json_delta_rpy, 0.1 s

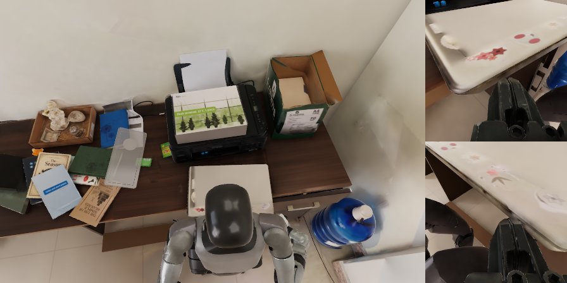R 97 -168 10, 62 68 -39, 73 -68 -2, 0. L 101 104 9, 74 -61 -26, -64 -77 0, 0. Camera -155 43 1066, 52 -1 -86, -4 -100 -1

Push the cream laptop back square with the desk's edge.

{"right": {"position": {"x": 5.2, "y": -0.5, "z": 0.1}, "rotation": {"roll": -0.5, "pitch": 0.4, "yaw": 0.1}}, "left": {"position": {"x": 2.2, "y": -1.2, "z": 0.3}}}
